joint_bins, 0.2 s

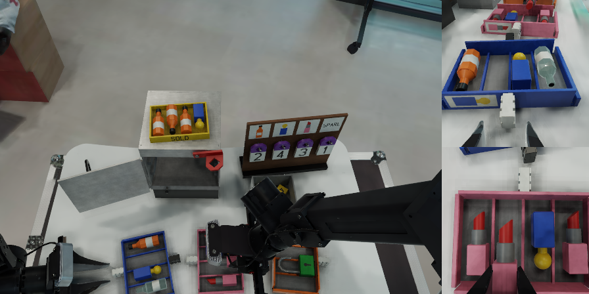R joints 39 99 41 -10 -20 -47, 207 -49 52, 0 48 -88, 100 1 1, 18. L joints 23 131 34 -25 68 125, 199 216 23, 18 -93 -31, -98 -19 0, 30. Camera -28 -5 780, 57 -3 -82, -4 -100 1

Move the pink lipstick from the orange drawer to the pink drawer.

129 128 128 128 128 128 0 128 128 128 128 128 128 88
